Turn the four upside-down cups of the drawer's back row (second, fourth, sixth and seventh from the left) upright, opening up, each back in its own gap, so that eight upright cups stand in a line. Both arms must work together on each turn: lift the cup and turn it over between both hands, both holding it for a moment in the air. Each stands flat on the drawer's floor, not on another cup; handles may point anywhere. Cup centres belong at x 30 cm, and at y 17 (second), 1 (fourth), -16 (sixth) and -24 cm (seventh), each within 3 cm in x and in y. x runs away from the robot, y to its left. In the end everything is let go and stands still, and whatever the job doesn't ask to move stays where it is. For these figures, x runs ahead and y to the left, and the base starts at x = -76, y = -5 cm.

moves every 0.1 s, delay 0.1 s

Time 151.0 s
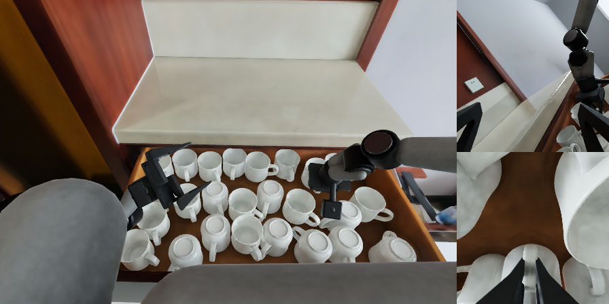C546 R569639354506596527401501516009e611537287 L489587333588462527546563438087e415571259

R497503515
R496502512
R495501509
R497500508499499502492
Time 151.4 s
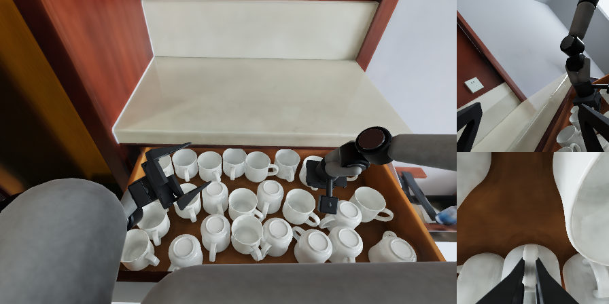C546 R569641358505596526401501517009e609540289 L489587333588462527546563438087e415571259

R497499508
R497499509
R496499508
R498499507
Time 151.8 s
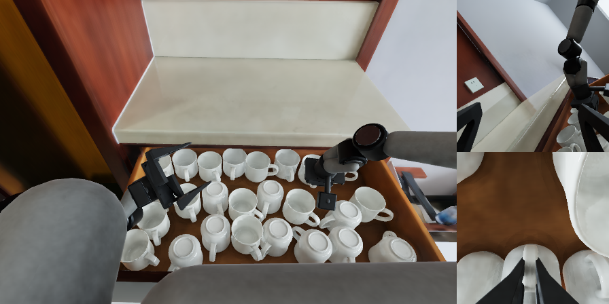C546 R569642361505597526401501516009e608541291 L489587333588462527546563438087e415571259

R498499503
R498498501
R498498501
R498498501
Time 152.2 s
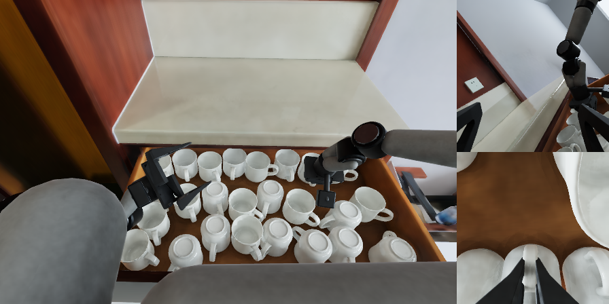C546 R569642363505596526401500516009e607541292 L489587333588462527546563438087e415571259

R498498501
R499498501
R499499500
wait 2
R500499500500500500516
R500499500500500500516
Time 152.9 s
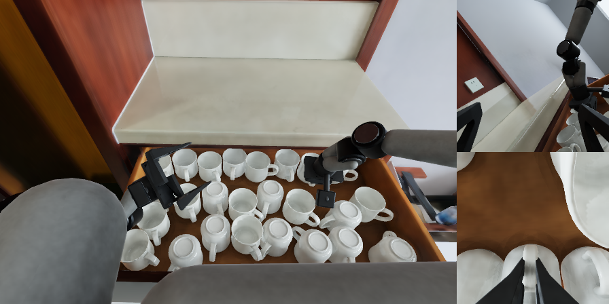C546 R569642363504597526401499516009e607542292 L489587333588462527546563438087e415571259

R500499500500500500514
hold
hold
hold
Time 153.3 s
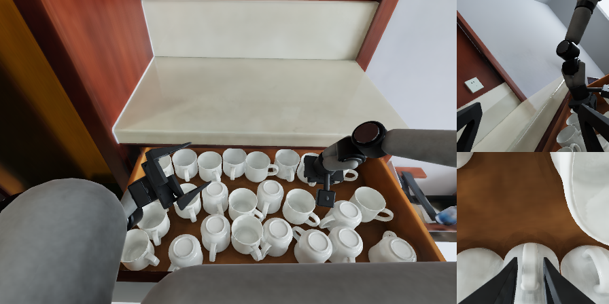C546 R569642363504596526401499516024e607541292 L489587333588462527546563438087e415571259

hold
R500495498
R500490497
R499481496
R503476493
R504470490
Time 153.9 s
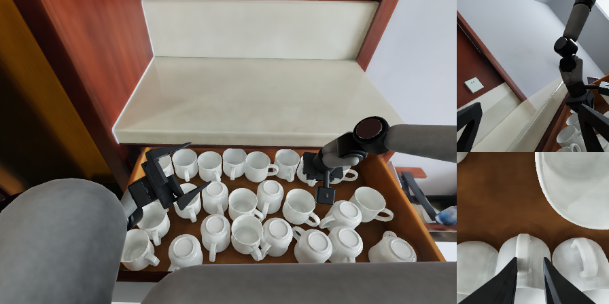C546 R567637362502596527401498515024e608538291 L489587333588462527546563438087e415571259

R504466490
R506460482498505499500
R508456474496508499500
R509458474496509499500
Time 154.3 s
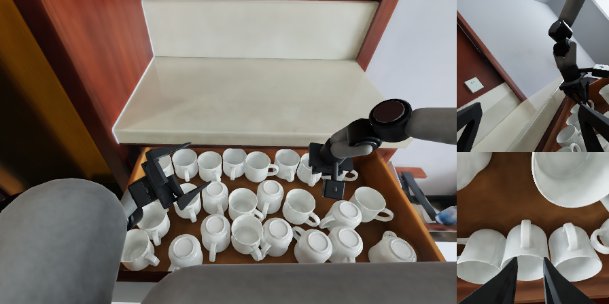C546 R566623356502597524402498517024e611529285 L489587333588462527546563438087e415571259

R509462479498508499500
R507479487499505499500
R506494495499503499500
R504501498
